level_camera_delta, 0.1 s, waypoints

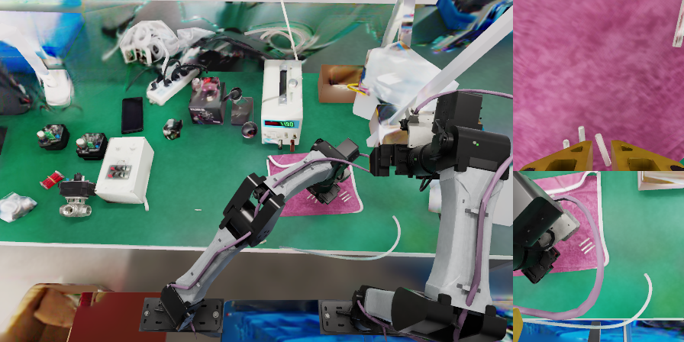R 315 580 359, 0 89 46, 100 1 -2, 94. L 192 861 422, 8 99 8, 66 0 -75, 10. Camera 887, 0 86 51, 100 0 0

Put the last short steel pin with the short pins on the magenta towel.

R500500500500500500501 L477466500501498498505
